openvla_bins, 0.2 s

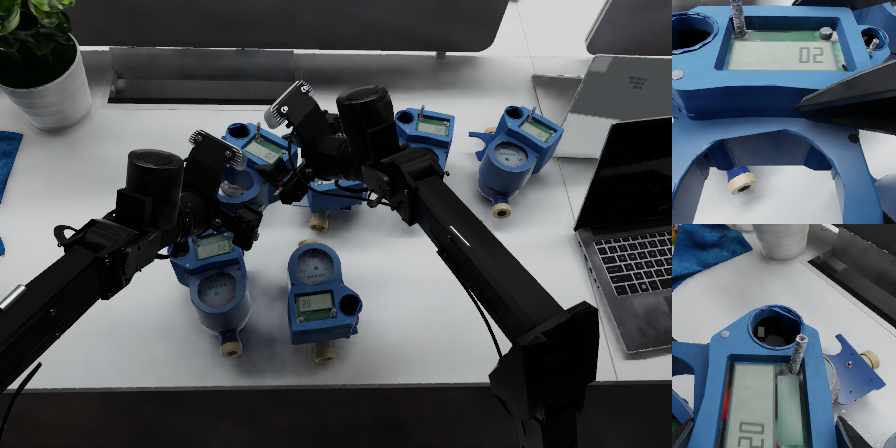R -87 -98 804, -79 -12 60, 51 -67 54, 69. L -147 -42 804, 39 -29 88, 85 47 -23, 87. Camera 871, 4 -50 -87

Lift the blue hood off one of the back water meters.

128 128 128 128 128 128 142 128 128 128 128 128 128 255
